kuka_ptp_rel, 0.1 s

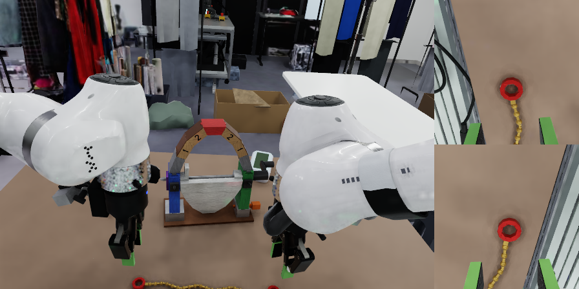R joints 27 -22 14 -151 7 130 113, 301 -146 97, 0 0 -100, -97 -24 0, 46. L joints -29 -22 -9 -148 -4 126 -121, 311 152 105, -1 0 -100, 100 -5 -1, 46. Camera -115 16 593, 87 -3 -49, -1 -100 6

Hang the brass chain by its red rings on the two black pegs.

R: PTP_REL {A1 -0.04, A2 0.08, A3 0.19, A4 -0.13, A5 -0.13, A6 0.13, A7 0.41}
R: GRIP(45.9)
L: PTP_REL {A1 0.02, A2 0.10, A3 -0.22, A4 -0.36, A5 -0.06, A6 0.49, A7 -0.88}
L: GRIP(46.2)
